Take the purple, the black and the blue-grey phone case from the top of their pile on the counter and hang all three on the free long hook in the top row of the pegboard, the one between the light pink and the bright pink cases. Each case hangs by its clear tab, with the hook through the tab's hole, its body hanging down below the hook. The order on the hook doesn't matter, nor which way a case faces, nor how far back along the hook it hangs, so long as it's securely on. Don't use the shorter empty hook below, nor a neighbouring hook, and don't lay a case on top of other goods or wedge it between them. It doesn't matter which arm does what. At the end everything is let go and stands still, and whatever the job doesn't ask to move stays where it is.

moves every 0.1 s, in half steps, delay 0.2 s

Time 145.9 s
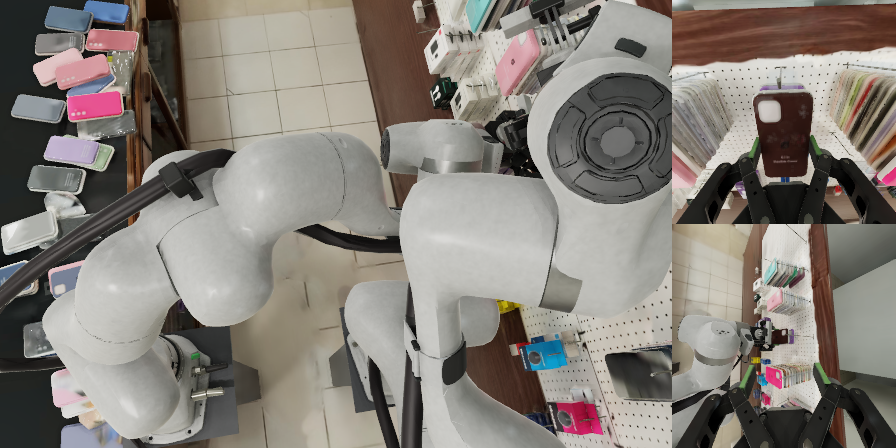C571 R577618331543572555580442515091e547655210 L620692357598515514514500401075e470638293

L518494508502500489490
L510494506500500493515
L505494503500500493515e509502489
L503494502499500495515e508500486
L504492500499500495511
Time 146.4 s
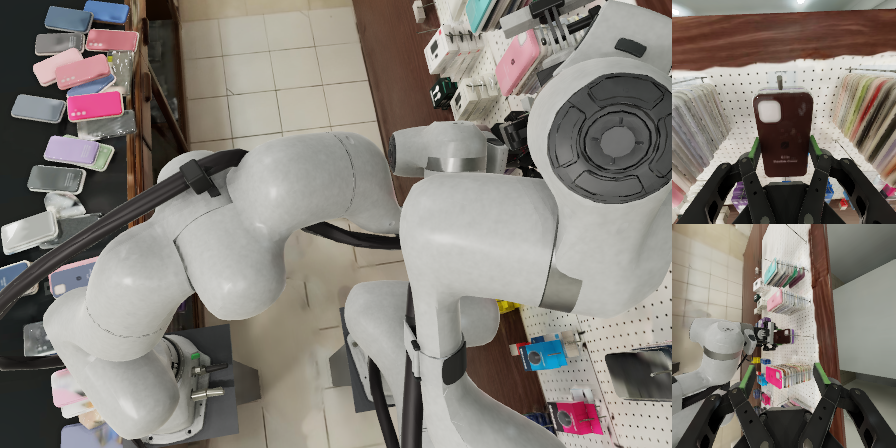C571 R577618331543572555580442515091e547655210 L623692358599510514514501401079e473641295

L504490498497500494500
L503488499495500493500
L499488502495500493500
L499490502497500494500
L499490502496500495500
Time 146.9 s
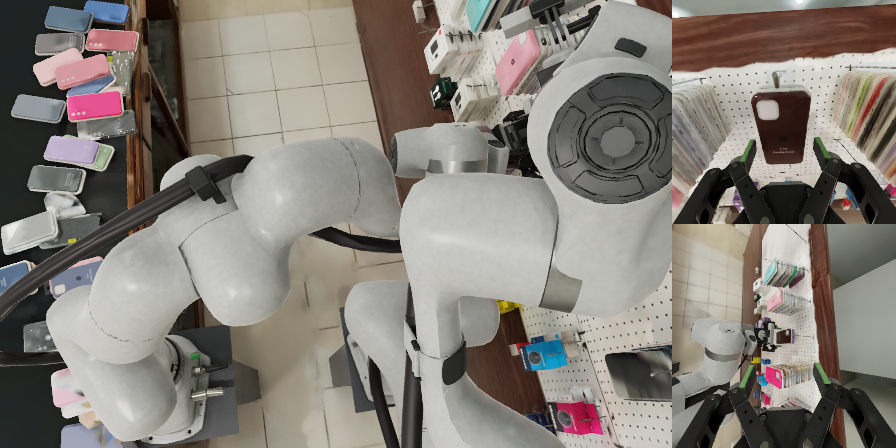C571 R577618331543572555580442515091e547655210 L624692357599510514514502401090e474642293

L499490502496500495500
L500490500496500495500
L500490500496500495500
L500490500496500495500
L500490500496500495500
L500492500496500495500
L500492500494500494500
L498494499496500495500
L498496499
L498496499
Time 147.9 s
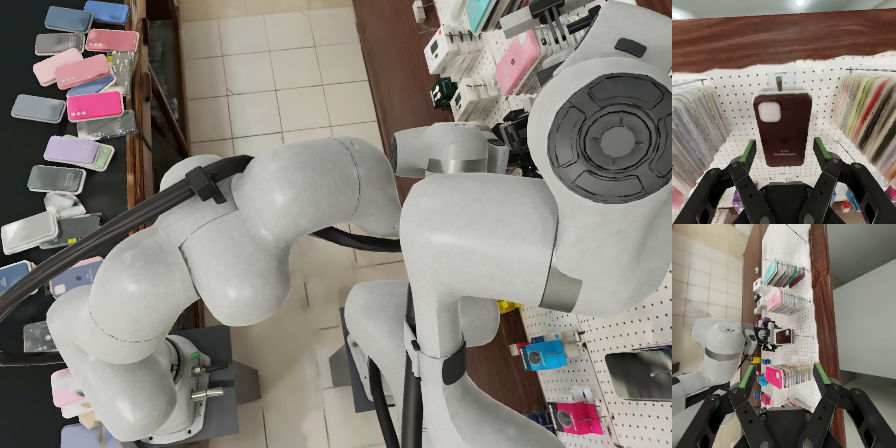C571 R577618331543572555580442515091e547655210 L624692358599509514514501401090e474642293

hold
hold
hold
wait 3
L497502498
L486502496
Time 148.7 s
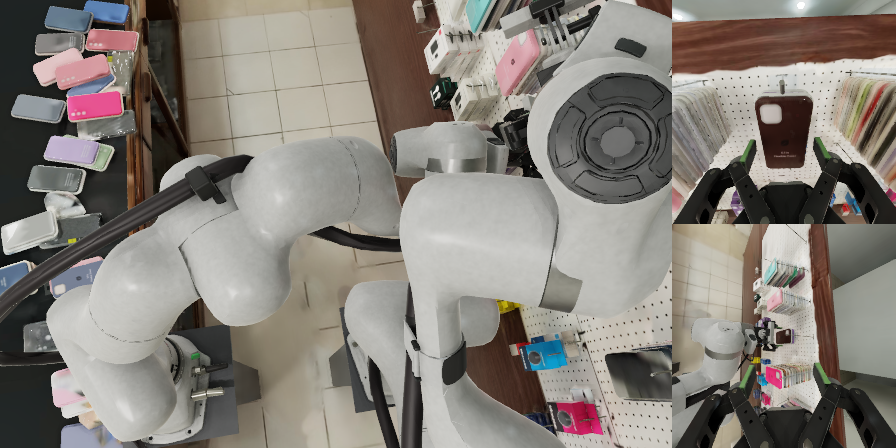C571 R577618331543572555580442515091e547655210 L624691358599508514514500401090e474642293

L473502494
L443504490
L415502488
L370498485499500502500
L336496484
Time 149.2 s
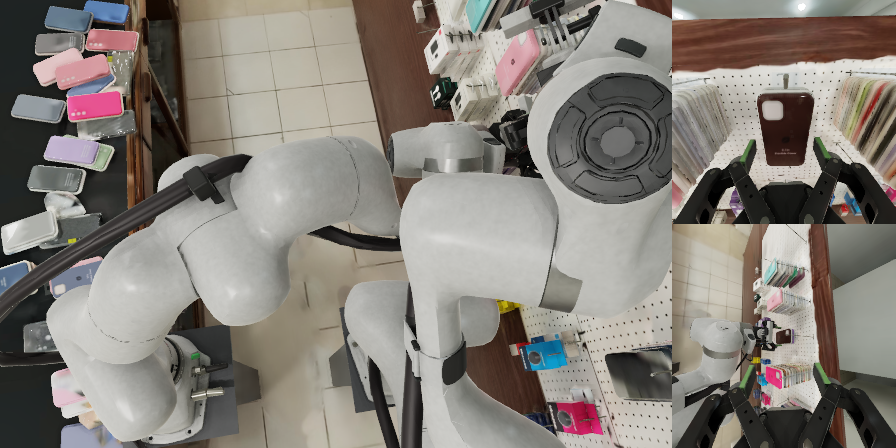C571 R577618331543572555580442515091e547655210 L621692358599507514514499401090e471639292

L303502485489498507500
L281510484480498511500
L273522484463498516500
L272530483451498520500
L280538485442494524500
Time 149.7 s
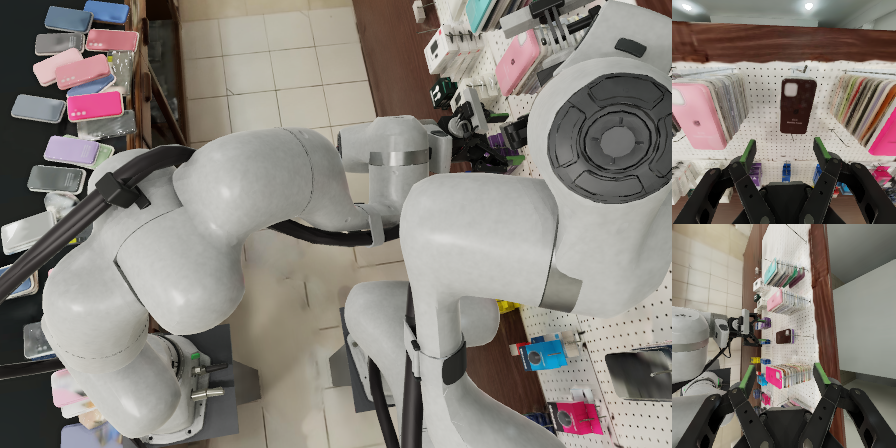C571 R577618331543572555580442515091e547655210 L593694362598512516517489402090e456628287

L287542488436490527500
L297546491434486526500
L303550492433484528500
L307554494433480528500
L310556496435478529500
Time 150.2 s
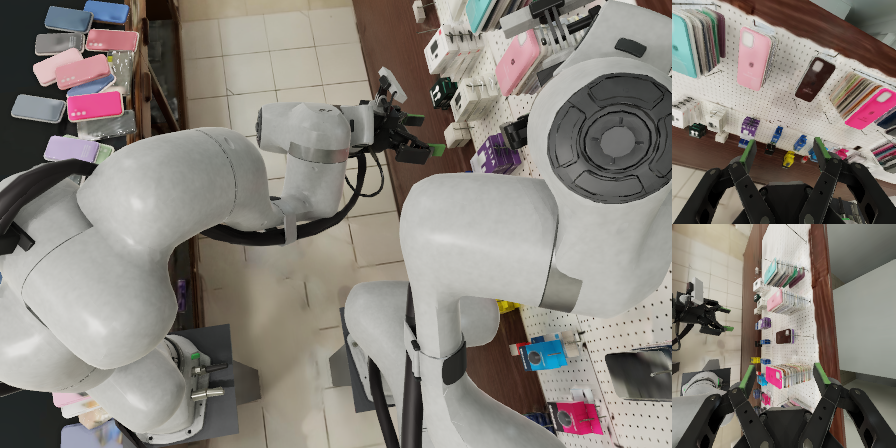C571 R577618331543572555580442515091e547655210 L556703367593533515529455416090e440620277

L313558496436474527500
L316558495437472528500
L318560491440468528500
L319560490442466529500
L321562486444462528500
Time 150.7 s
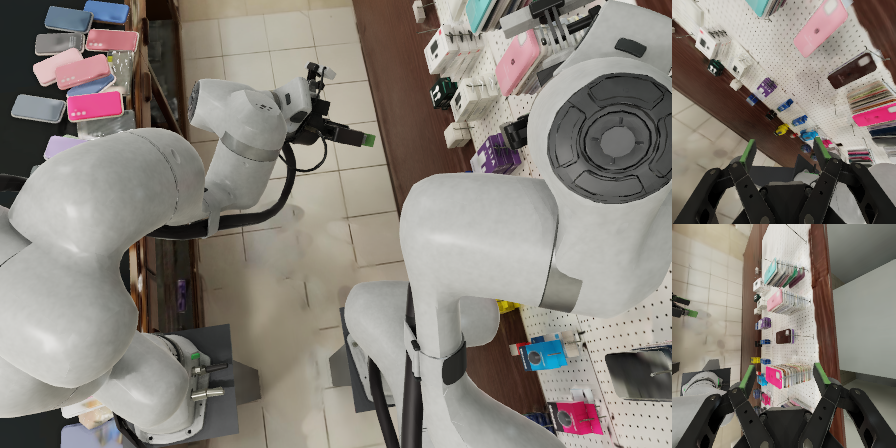C571 R577618331543572555580442515091e547655210 L522715371583555513553433448090e431617271

L322562484446460529500
L324562481448458530500
L326562478450456531500
L328564474452454530500
L328564470455452529500
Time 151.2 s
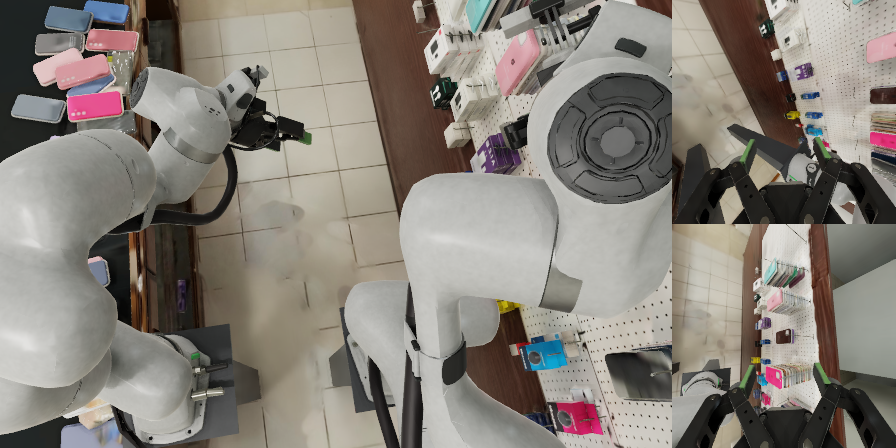C571 R577618331543572555580442515091e547655210 L488729372568573511574433491090e426617269

L331566464459450531500
L331566460460450532500
L333566456464448534500
L333568456468446535500
L333572456472444537500
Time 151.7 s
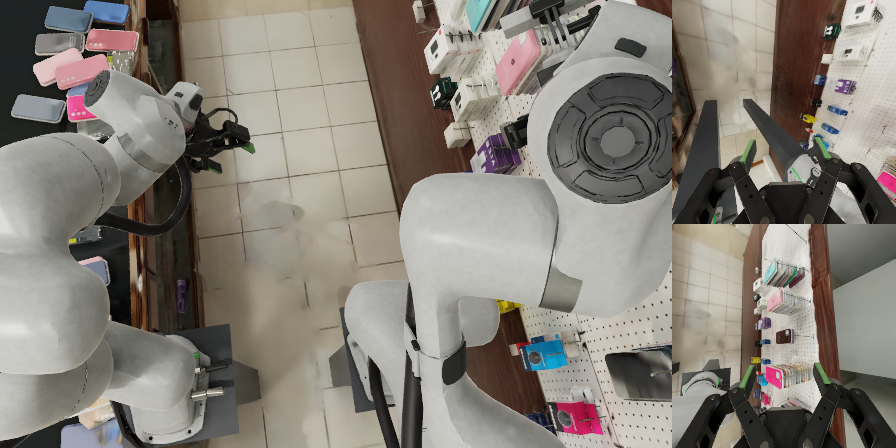C571 R577618331543572555580442515091e547655210 L457743367550586506580452536090e423617268

L334574455475442539500
L334578452478442538500
L336582451480440539500
L337584450482440538500
L338586448484440539500
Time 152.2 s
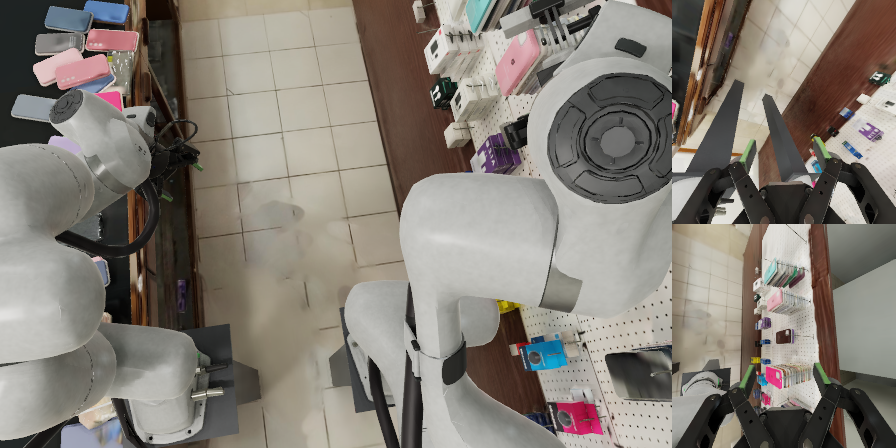C571 R577618331543572555580442515091e547655210 L426758358529596503565478573090e421617270

L339590446488440537500
L340592444491438536500
L340596442493438528500
L342600441496436523500
L342604441497438517500
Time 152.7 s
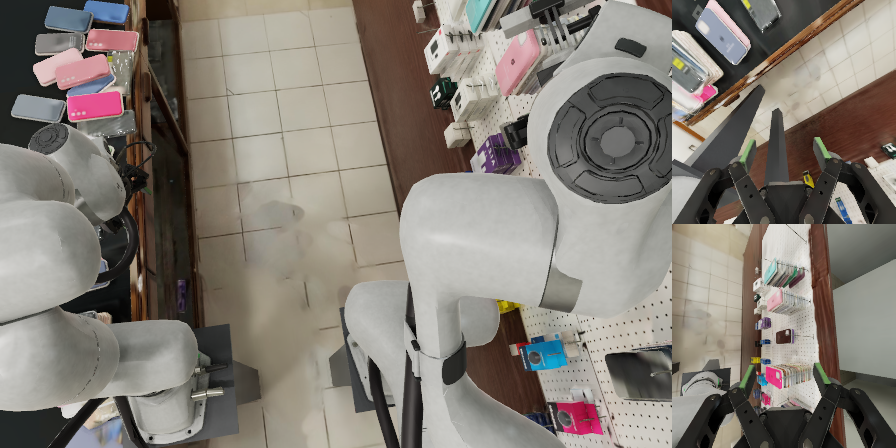C571 R577618331543572555580442515091e547655210 L396774346507600500530498596090e417620280

L344608442497436512500
L347616446499442509500
L346622455501450505500
L353634463501464503500e337610581
L359646469502476501500
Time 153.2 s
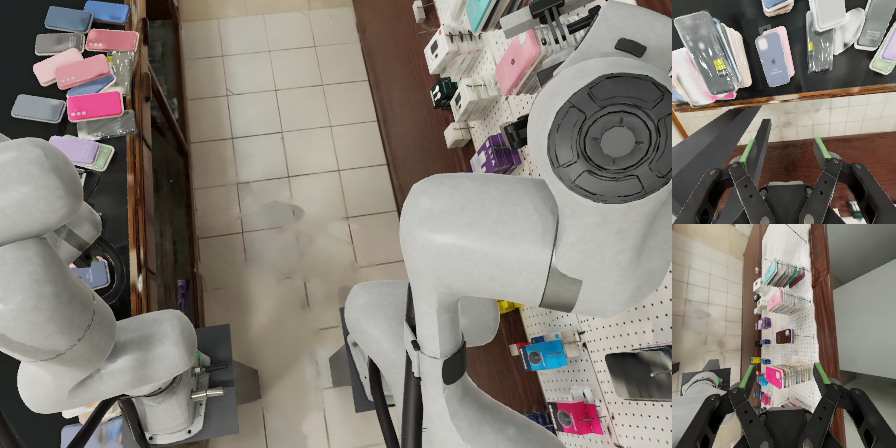C571 R577618331543572555580442515091e547655210 L368792331501600499484501599090e404629296

L375652481502488501500
L390656490
L418650506506506501500
L441644519506510501500
L461624528508512502500
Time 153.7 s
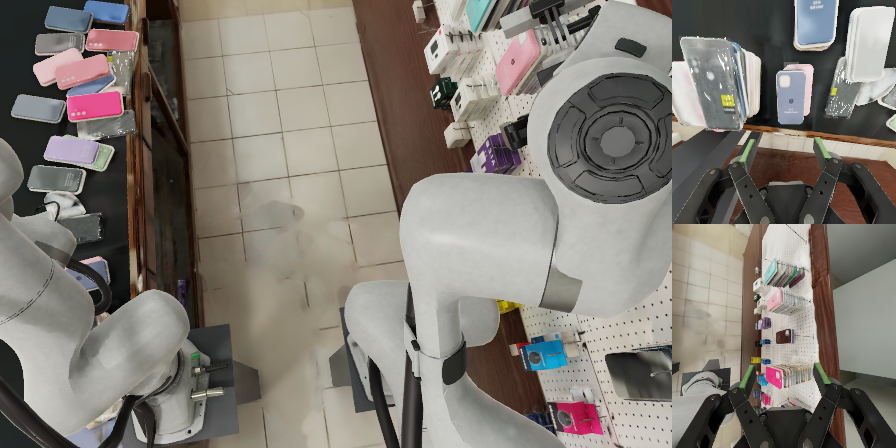C571 R577618331543572555580442515091e547655210 L345816320501600497469503595090e379648305

L472604532508512502500
L482576536507512504500
L487554534508510502500
L490530533508510502500
L491514532508510502500
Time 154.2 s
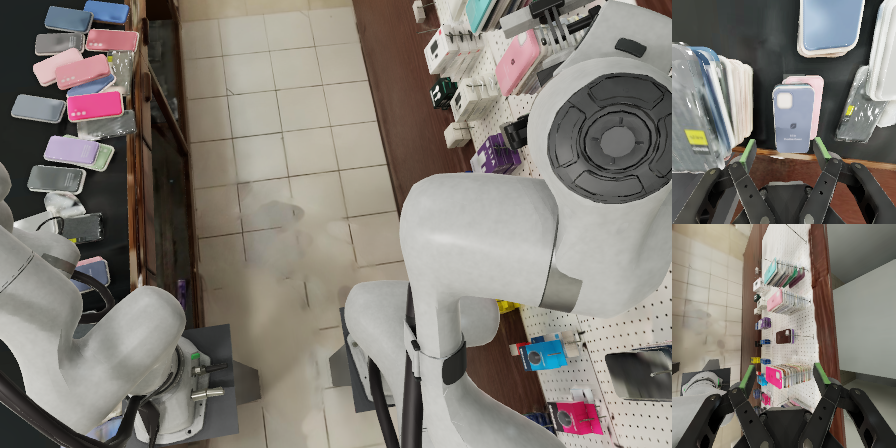C571 R577618331543572555580442515091e547655210 L341834320501600497469503595090e367665308

L492504530508510502500
L493500528508510502500
L494500527508510502500
L497500526508510502500
L497500521506508501500
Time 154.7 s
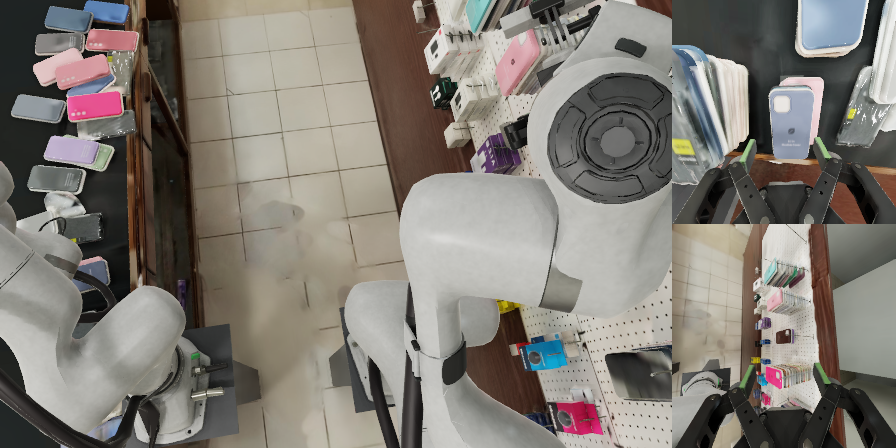C571 R577618331543572555580442515091e547655210 L341836321501600497470503595090e366668309

L497500517506508501500
L497500517503508502500
L498500515503508502500
L498502515503506502500
L498502515503506502500
L498502515503506502500
L498500515503506502500
L498500515503506502500
L499500513504506500500
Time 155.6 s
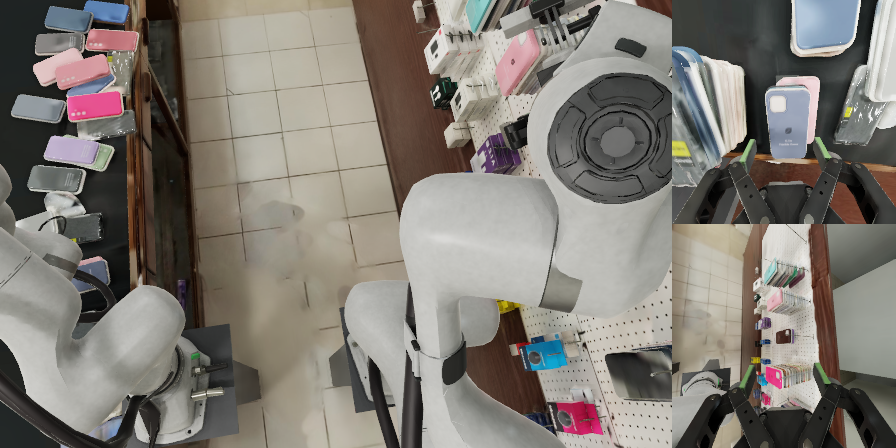C571 R577618331543572555580442515091e547655210 L340836322501600499471502596090e366668309

L500502512504506500500
L498502511504506500500
L499502509
L498500508
L499500509
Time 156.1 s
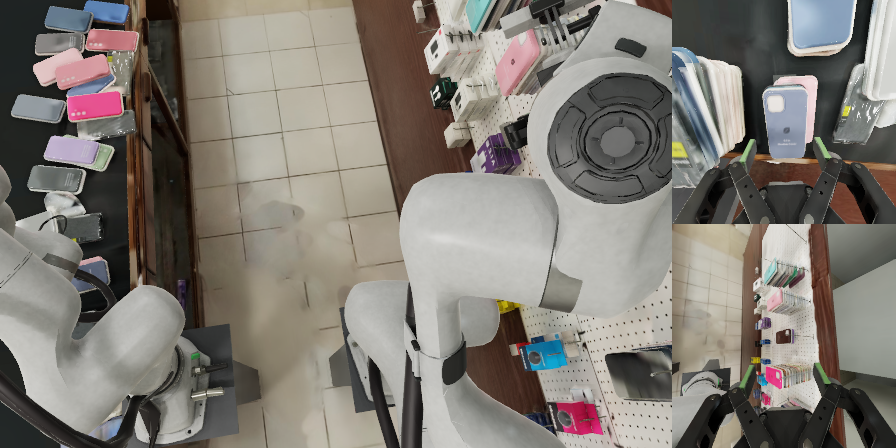C571 R577618331543572555580442515091e547655210 L340836322500600499472501596090e366668308

L498500511
L498500511
L498500511
L499500509
L499500509
L500500507
L499500506
L499500506
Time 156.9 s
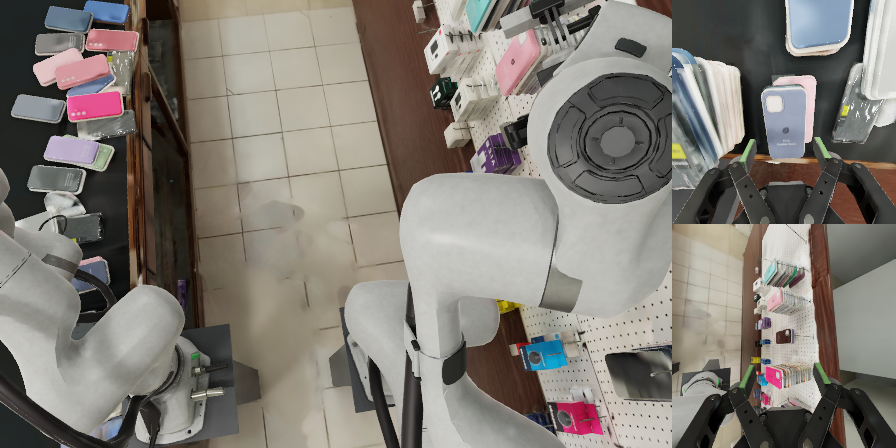C571 R577618331543572555580442515091e547655210 L340836323500600500472500596090e365668308

L499500506
L500504504
L501506505502502501500
L502516504500500500500
L502522504500498500500
L501530505
L500534504
L500536504
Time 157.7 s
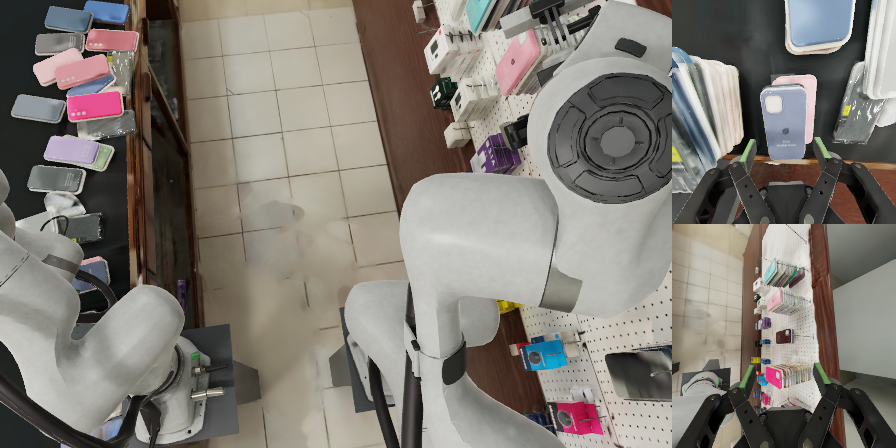C571 R577618331543572555580442515091e547655210 L341838323501600500473500596090e364670308

L500536504
L499534506
L499532506
L497528505
L497524505
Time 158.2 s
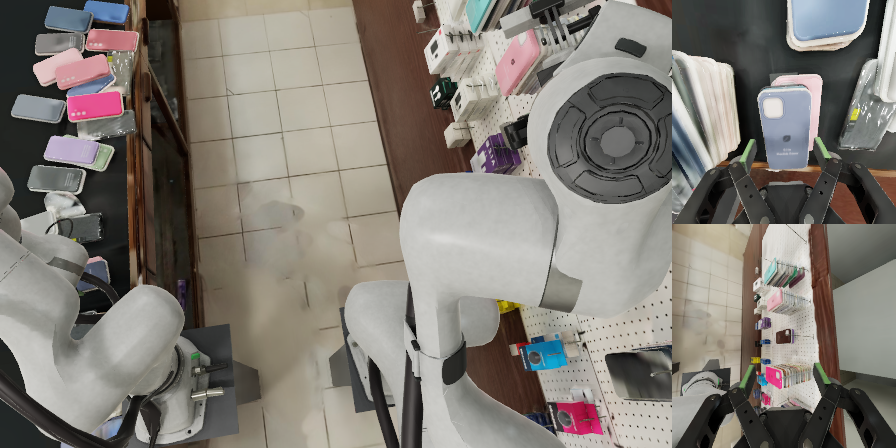C571 R577618331543572555580442515091e547655210 L341844323501600499472501596090e363676309

L497518505
L497512505
L499508506
L499504506
L499502506
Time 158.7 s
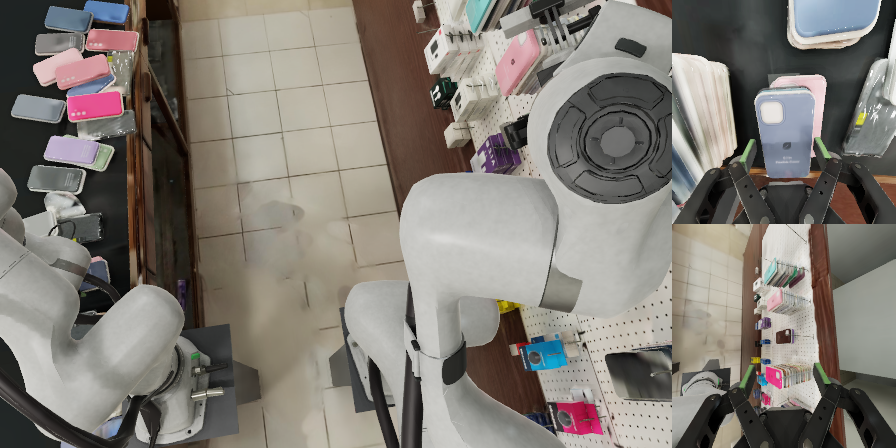C571 R577618331543572555580442515091e547655210 L341847323500600499472501596090e362679309

L500500504
L500500504
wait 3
L501500503502498501460
L499500502502498501460
L500502500500498500460
L501502498500498500460
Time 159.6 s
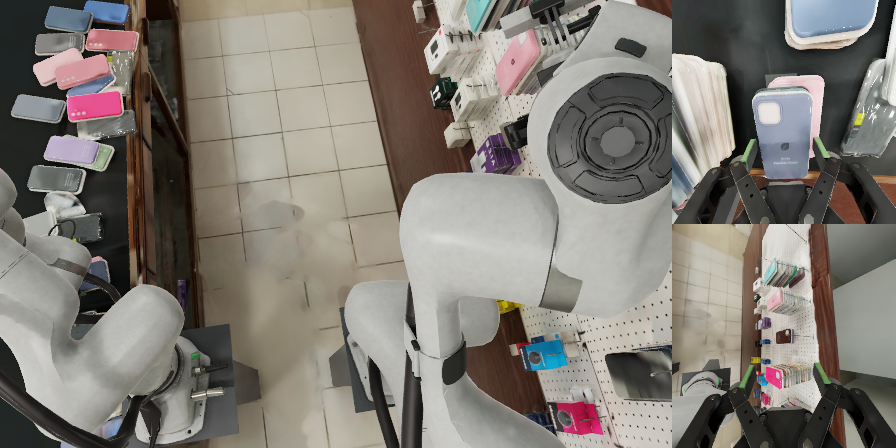C571 R577618331543572555580442515091e547655210 L340847324500600500472500596077e362679309

L501502498500498500460
L501502498500498500460
L501490498500498500460
L503480499
L507450500
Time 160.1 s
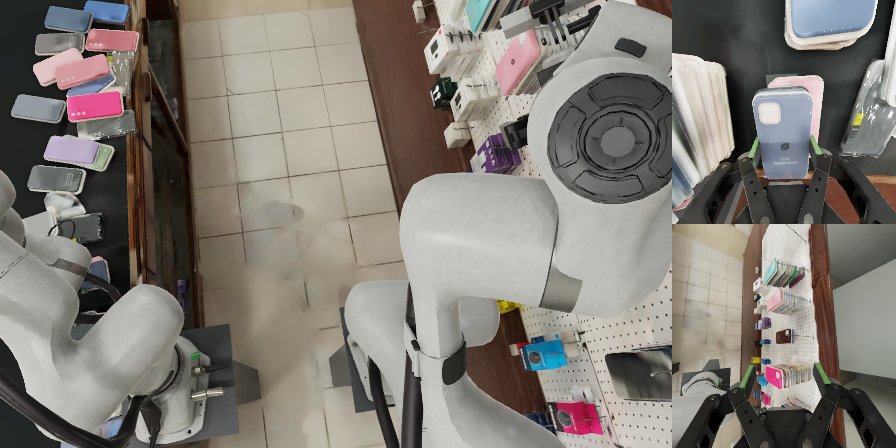C571 R577618330543572555580442515091e547655210 L340847324500600501472499596075e363677309

L511420502
L529376505498502499490
L549340508498506499490
L583314513497516498490
L613300517496526495490
L638300522494540494490
L649306522493550496490
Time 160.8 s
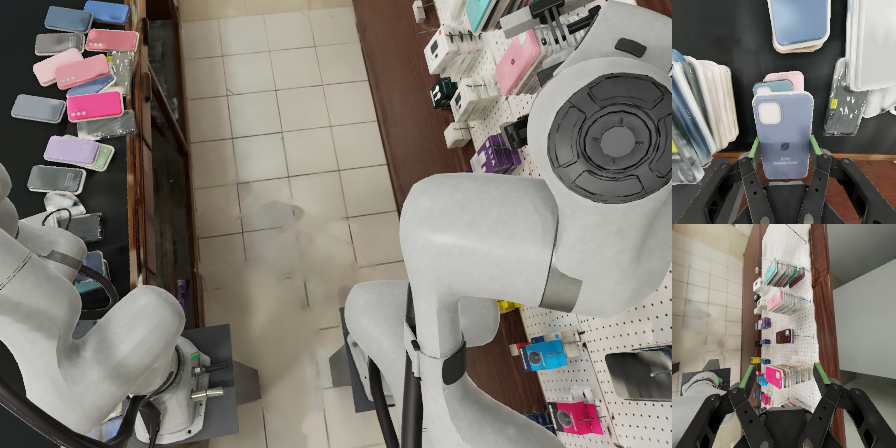C571 R577618330543572555580442515091e547655210 L345827329498600503480497598075e372661308

L655316523495560497490
L658326527495568497490
L660334528497570494490
L659340530498572492490
L662346532501570487490
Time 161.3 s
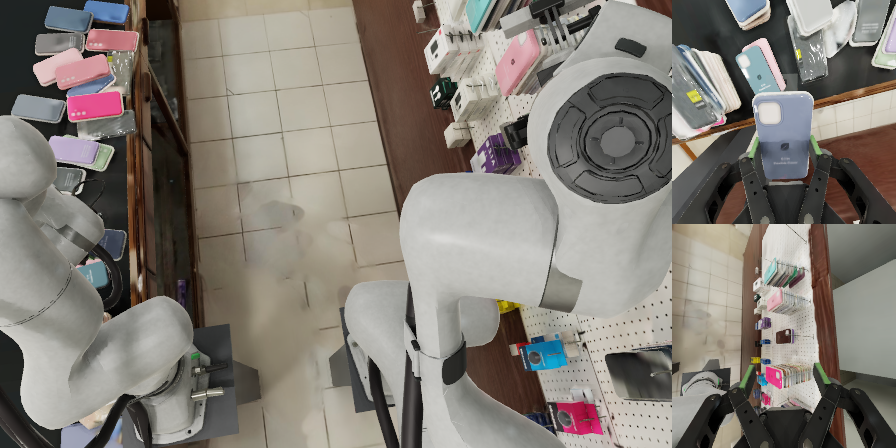C571 R577618330543572555580442515091e547655210 L369799340499600501517499599075e398636304

L662350532502570480490
L659356530505568475490
L657360529510570471490
L659366530514568469490
L664372533516568465490
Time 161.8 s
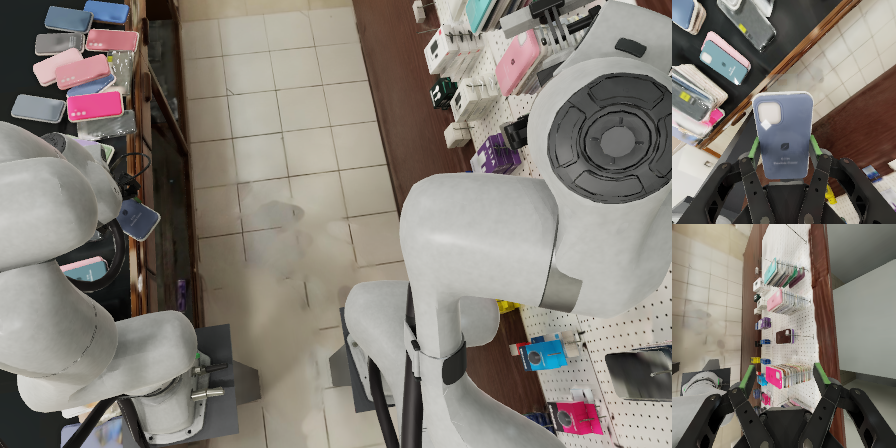C571 R577618331543572555580442515091e547655210 L396776352509600502558493581075e416621286

L667374535518568464490
L670374538521568464490
L670376538526568464490
L671378537528566463490
L674378531530566464490
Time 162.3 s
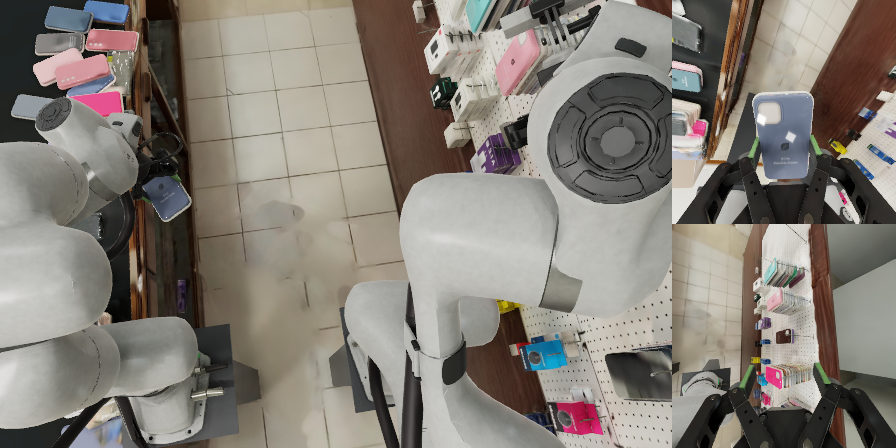C571 R577618331543572555580442515091e547655210 L424756360528596505583473548075e423617270

L674380527530564464490
L677380522534564465490
L677380517536562466490
L679380511539562465490
L678380504541560466490
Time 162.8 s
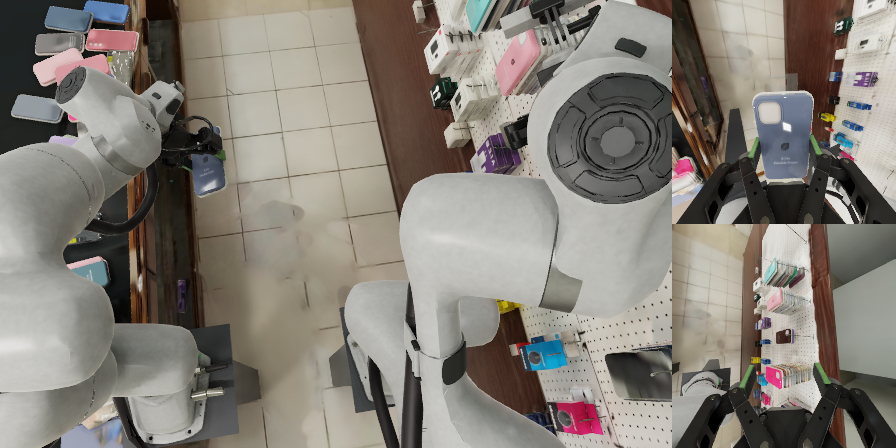C571 R577618330543572555580442515091e547655210 L453737368547588509588452505075e425616262

L680380496543560465490
L680382489545558466490
L679384482548556465490
L678384476550554466490
L679386470551552467490
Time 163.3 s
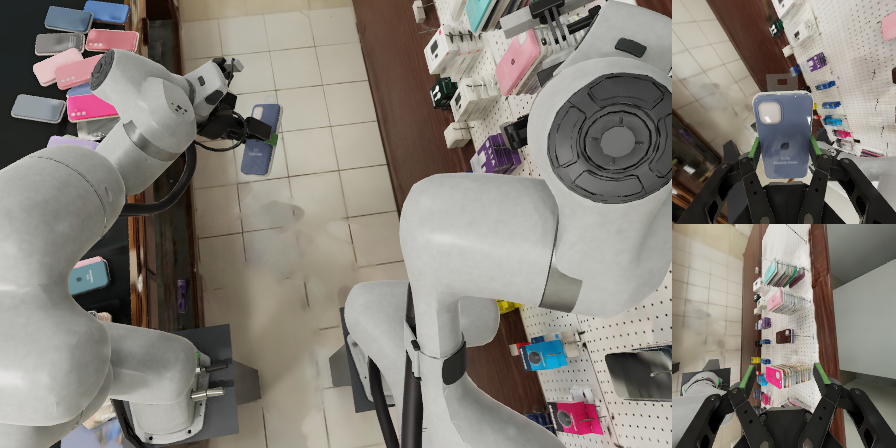C571 R577618330543572555580442515091e547655210 L483718371565575512572444460075e425616258

L677388466553548468490
L676392463557544470490
L676398463559542470490
L675404461561538471490
L676408459563536472490
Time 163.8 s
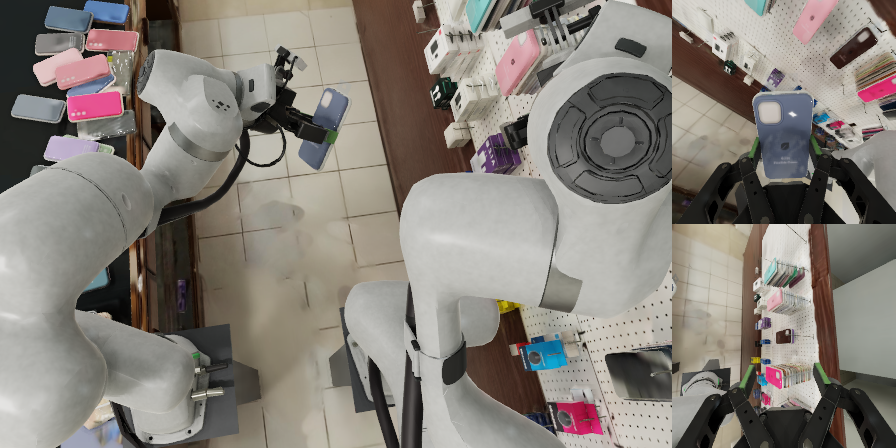C571 R577618330543572555580442515091e547655210 L515700366580558512545454423075e426616257

L678418460562532473490
L684424461562530473490
L691436463555524477490
L696446466549520480490
L694464472534514485490
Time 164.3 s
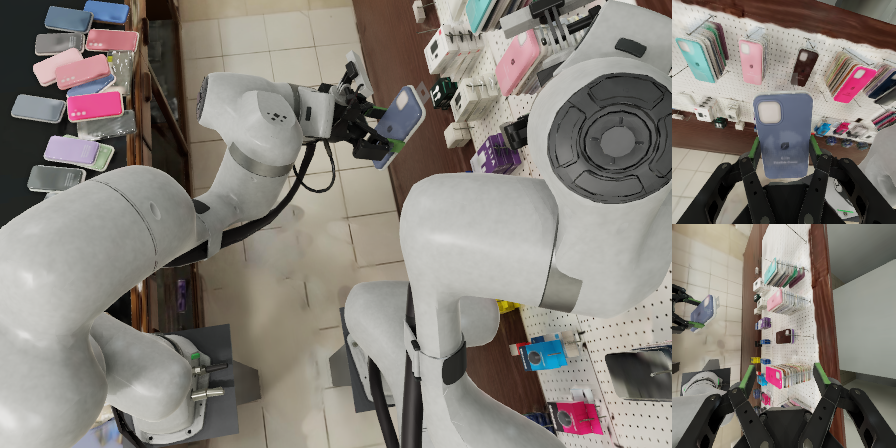C571 R577618330543572555580442515091e547655210 L546685358591540513521485403075e430617259

L690478479523510488490
L676494491512504491490
L665506499504500493490
L644516507500498493490
L628518510499498495490
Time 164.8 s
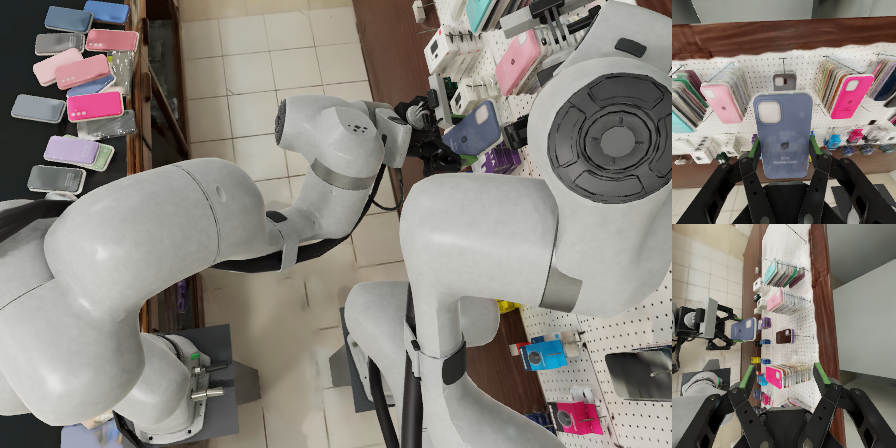C571 R577618330543572555580442515091e547655210 L577682352594533513513501401075e440619271

L606518513
L588514512
L571508509
L558502504
L547498499
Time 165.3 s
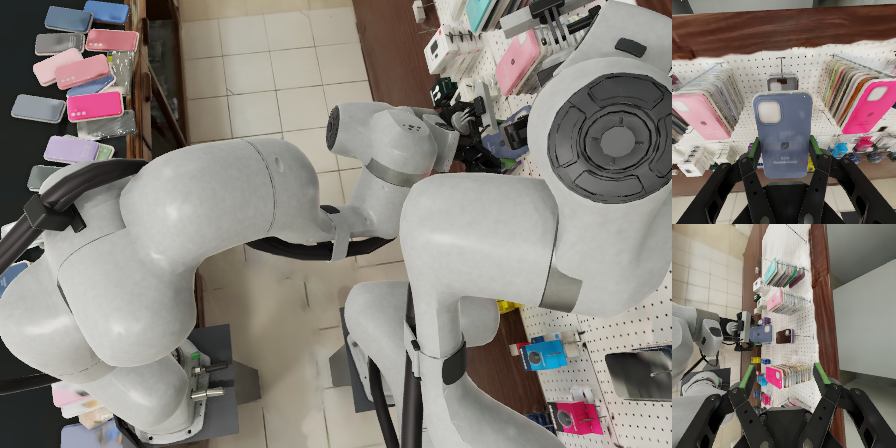C571 R577618330543572555580442515091e547655210 L593687354594532513513501401075e451624282

L540496495
L535494492
L533494491
L529494489
L527496490
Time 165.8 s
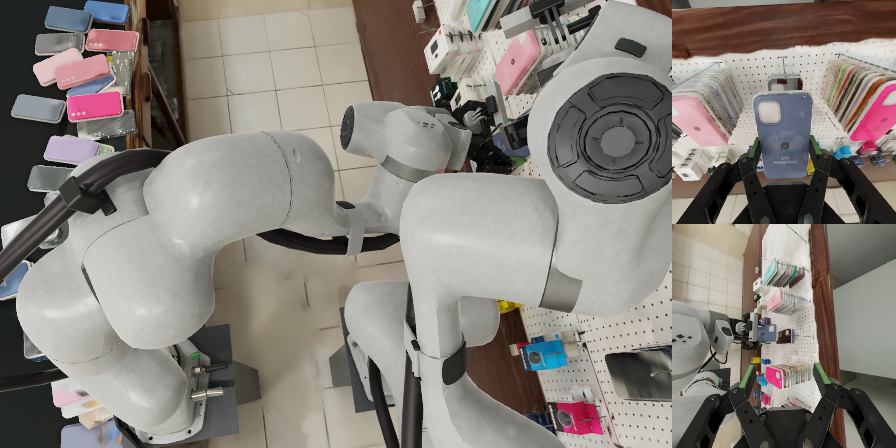C571 R577618330543572555580442515091e547655210 L597688356594532513513501401075e454626286

L525496489
L523494488
L520492489
L519492488
L519492488
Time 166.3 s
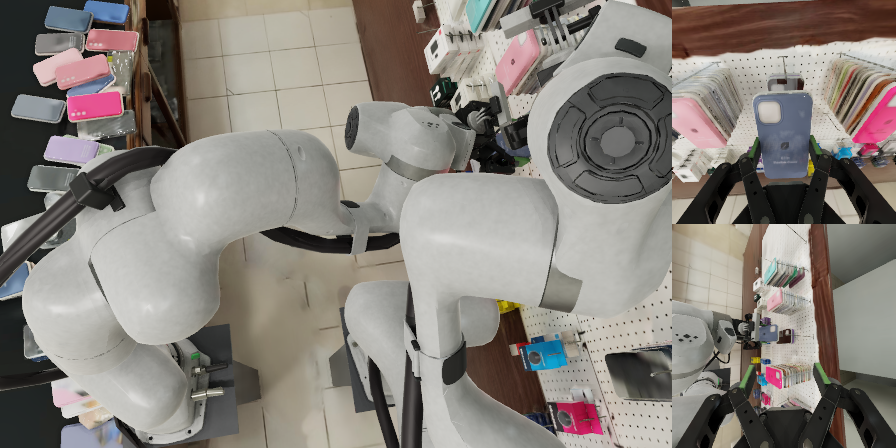C571 R577618330543572555580442515091e547655210 L599688356594532513513501401075e455627287

L517492487
L517492487
L517492487
L517492487
L517492487
L514494487
L509496492
L505498499
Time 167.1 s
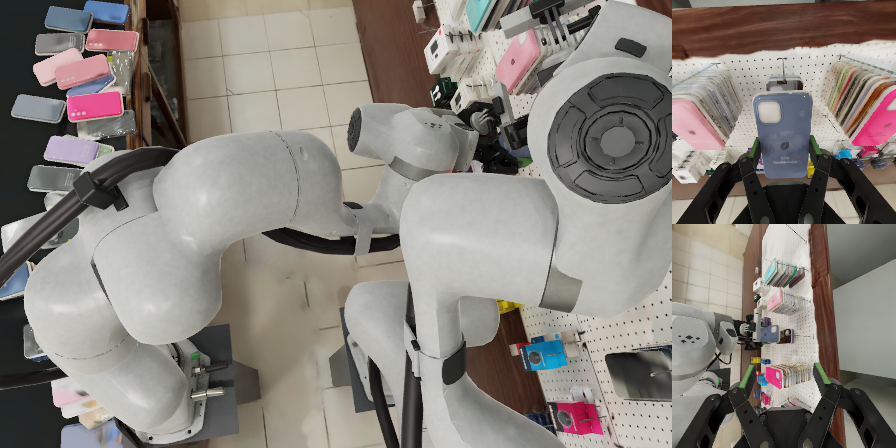C571 R577618330543572555580442515091e547655210 L600687354594531513514500401075e456627287

hold
hold
hold
hold
hold
